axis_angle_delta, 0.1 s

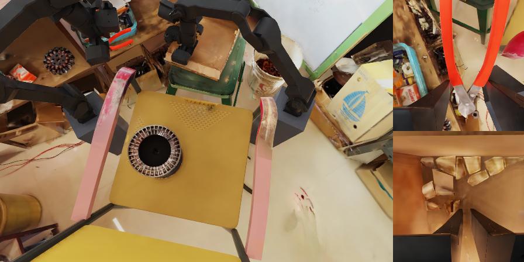R 227 2 82, -14 4 -99, 91 -38 -14, 8. L 158 248 279, 17 -15 -97, -98 -13 -15, 35. Camera -294 -11 903, 25 -1 -97, -3 -100 0

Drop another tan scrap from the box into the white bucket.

right position: 0.0 -0.1 2.6; rotation: -0.41 -0.91 0.01 3.7; gripper: 2.2
left position: 0.0 0.0 0.0; gripper: 0.0
